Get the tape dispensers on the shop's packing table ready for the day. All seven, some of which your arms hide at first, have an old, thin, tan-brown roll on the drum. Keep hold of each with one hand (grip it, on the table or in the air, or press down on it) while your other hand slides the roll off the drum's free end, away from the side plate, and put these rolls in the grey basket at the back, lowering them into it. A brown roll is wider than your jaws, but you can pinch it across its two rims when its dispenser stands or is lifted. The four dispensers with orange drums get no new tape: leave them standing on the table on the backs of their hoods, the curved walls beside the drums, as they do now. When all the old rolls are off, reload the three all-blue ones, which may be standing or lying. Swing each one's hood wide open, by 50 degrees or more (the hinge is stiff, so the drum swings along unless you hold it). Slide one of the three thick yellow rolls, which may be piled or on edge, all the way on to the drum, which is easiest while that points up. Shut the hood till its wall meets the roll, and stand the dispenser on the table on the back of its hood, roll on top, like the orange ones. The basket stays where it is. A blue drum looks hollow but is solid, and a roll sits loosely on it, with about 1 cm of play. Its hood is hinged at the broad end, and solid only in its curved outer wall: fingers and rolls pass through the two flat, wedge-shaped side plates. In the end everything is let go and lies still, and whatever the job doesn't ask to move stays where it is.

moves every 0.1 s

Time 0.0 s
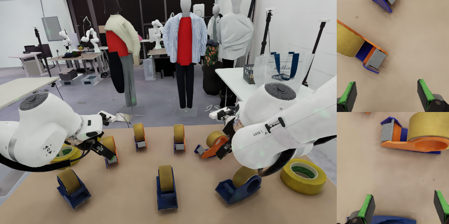C526 R549622393484587546581485556081e590508270 L432619395518587545581513443081e384508273

R500487500 L500487500
R500473500 L500473500
R500451499 L500452499
R501441498 L499442498
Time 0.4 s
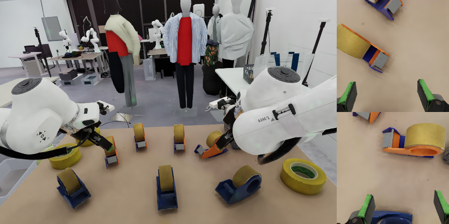C526 R549611393484587547581485556081e592509263 L432609395518587546582513444081e382508267

R501437499 L500437499
R502439499 L500438499
R501441500 L501440499
R502441500 L500441499
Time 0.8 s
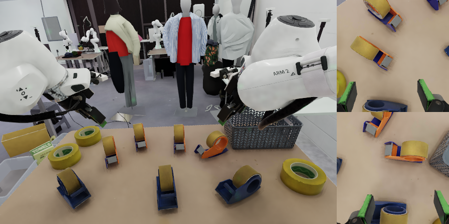C526 R549582393484587547581485556081e596511251 L432580395518587546582513444081e377511256

R502456500 L500456499
R502470500 L500471499
R501490500 L501490500
R501497500 L500497500
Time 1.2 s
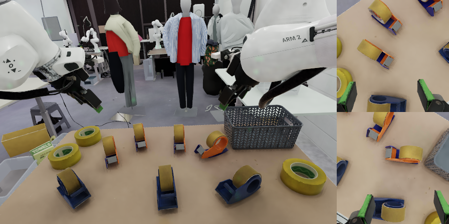C526 R549571393484587546581485556081e596512249 L432569395518587546582513444081e376511254

hold
hold
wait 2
L500516504496491498500
L500532507492482496500
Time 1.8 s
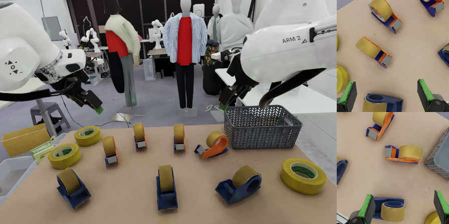C526 R549572393484587546581485556081e596512249 L432571395518588544584510447081e377511255

L500553513488472497500
L501560516487465496500
L499564517488462498500
L500563517489462499500
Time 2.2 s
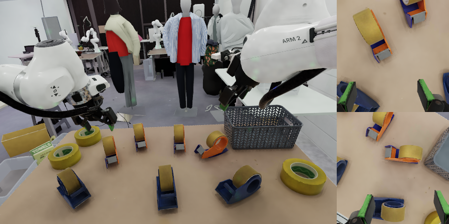C526 R549572393484587546581485556081e596512249 L432599401503595530600498499081e388508273

L500563514492466500495
L500564514493471501495
L499550510497481501500
L500535507499490501500
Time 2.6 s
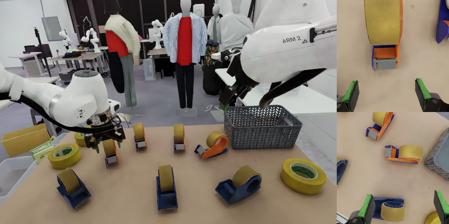C526 R549572393484587546581485556081e596512249 L432623405493598521594499534076e393510293

L499512502500496501500
L499503499
L500498501
hold
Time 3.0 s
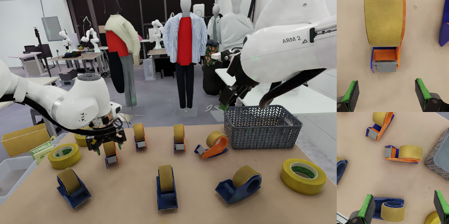C526 R549572393484587546581485556081e596512249 L432625405492598520593500536076e393510295

hold
hold
R492502503494506507500 L498510502
R484504506487513514500 L497520504
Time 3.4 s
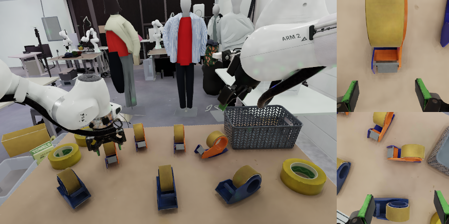C526 R549572392483588545584489553081e596512249 L431626405492598520593501536076e393510295

R472505512478518520500 L497529507
R467505516473522523500 L497529508
R465505515470524522494 L497524506
R466505514469524520494 L498522505
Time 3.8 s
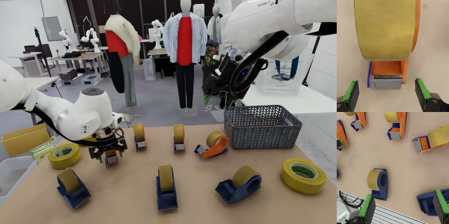C526 R535576398463591517593535512078e591509270 L430639408492598520593500536076e394513304

R469504512471521516493 L499512503501501500460
R473503512475518513500 L500504502501501500460
R475502511474517511500 L500498501501500500460
R473502510472517511500 L499499499500500500460
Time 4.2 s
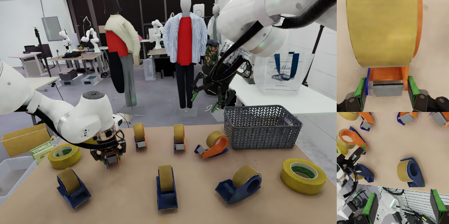C526 R524578402448585495582549469073e586511289 L430641409492597521593500536054e394513306

R470504514467519510500 L499500499500500500460
R468505516463520509500 L499500499500500500460
R466503515461518508500 L500486499500501500460
R467502516461517506500 L501471499
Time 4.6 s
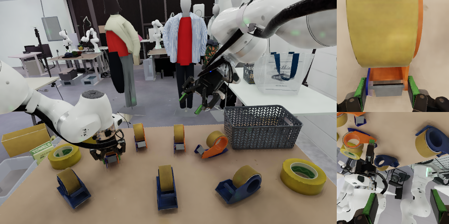C526 R512581407433568471561527425073e582518310 L430638409492597521594500535054e394513303

R475501512470512504500 L506447498499505500490
R480500509478508503500 L511437496498509500490
R490496504489504501500 L519436493498515500490
R497496502497500501500 L523441490498521501490
